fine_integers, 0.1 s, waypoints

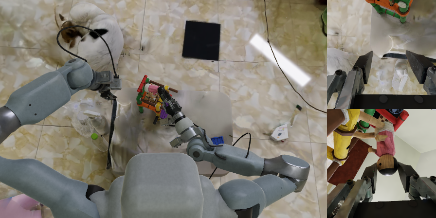R 473 -4 248, 87 49 6, -33 49 81, 34. L 485 197 222, 22 -26 -94, -97 -3 -22, 55. Camera -4 -2 1285, 35 -1 -94, -1 -100 0
47336,-445,24837,3486,15934,11493,3369,48496,19702,22221,21668,-21740,5392,5466

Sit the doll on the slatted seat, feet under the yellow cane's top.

47575,-649,23479,3352,16425,10919,2012,48504,19714,22211,21675,-21745,5386,5527
